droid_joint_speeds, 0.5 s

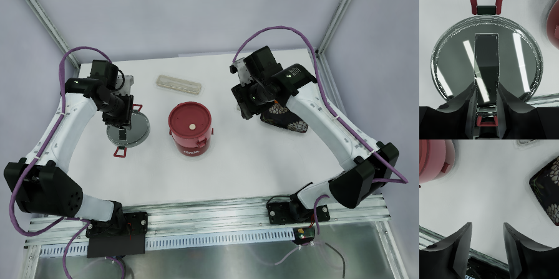R joints 28 82 85 -62 -1 0, 279 -150 239, 45 24 -86, 48 -88 0, 44. L joints -10 85 78 -64 1 0, 290 252 186, 33 -8 -94, -19 -98 2, 24. Camera -151 -8 888, 46 -2 -89, -7 -100 -2

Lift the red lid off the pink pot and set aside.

[0.49, 0.85, 1.02, -0.32, 0.00, 0.00, 0.51, 0.21, 0.09, -0.81, 0.91, -0.01, 0.00, 1.00]
